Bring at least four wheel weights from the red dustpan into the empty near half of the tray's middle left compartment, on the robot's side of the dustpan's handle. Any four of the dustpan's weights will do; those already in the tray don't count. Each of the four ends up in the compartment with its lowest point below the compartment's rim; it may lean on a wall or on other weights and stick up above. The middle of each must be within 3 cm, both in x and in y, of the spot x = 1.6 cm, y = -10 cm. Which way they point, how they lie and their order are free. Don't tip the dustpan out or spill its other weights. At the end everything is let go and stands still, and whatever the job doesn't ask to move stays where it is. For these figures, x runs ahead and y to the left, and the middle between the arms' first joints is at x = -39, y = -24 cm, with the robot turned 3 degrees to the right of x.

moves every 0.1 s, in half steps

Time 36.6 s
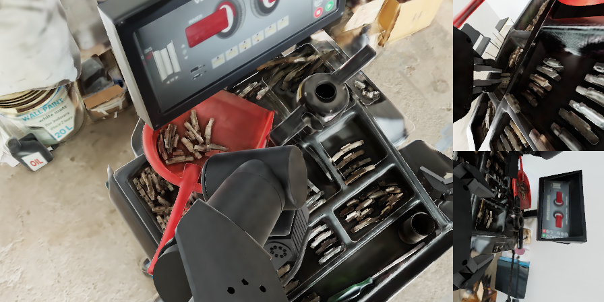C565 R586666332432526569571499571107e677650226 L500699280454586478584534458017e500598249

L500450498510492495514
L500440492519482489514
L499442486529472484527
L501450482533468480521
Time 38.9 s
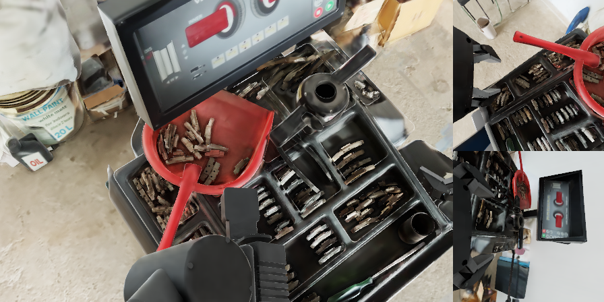C565 R586666332432526569571499571107e677650226 L503682271480598502598520504059e475588212

done
